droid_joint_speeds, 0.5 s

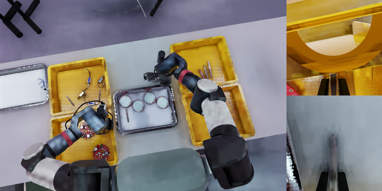R joints -75 -24 58 -36 -63 64 -149, 448 -147 13, 3 0 -100, 100 -2 3, 10. L joints -34 59 -51 -109 44 70 44, 236 240 14, 0 -1 -100, -20 -98 1, 9. Camera 69 33 1168, 25 -4 -97, -17 -99 -1

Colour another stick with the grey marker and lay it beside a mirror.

[0.01, -0.04, 0.00, -0.09, 0.01, 0.02, 0.04, 1.00, 0.00, 0.05, 0.02, -0.10, 0.03, 0.04, -0.04, 1.00]
